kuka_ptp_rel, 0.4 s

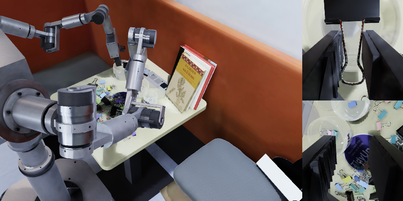R joints 157 -98 -90 -71 18 112 96, 451 -57 168, 23 22 -95, -81 -50 -31, 30. L joints 30 90 -66 -65 -34 100 -16, 519 210 88, 12 -8 -99, -55 -83 0, 18. Camera -107 -822 939, 46 56 -69, 77 -64 -1

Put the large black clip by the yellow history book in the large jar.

R: GRIP(29.7)
L: PTP_REL {A1 0.88, A2 0.97, A3 0.84, A4 3.64, A5 0.77, A6 -3.77, A7 1.08}
L: GRIP(3.4)
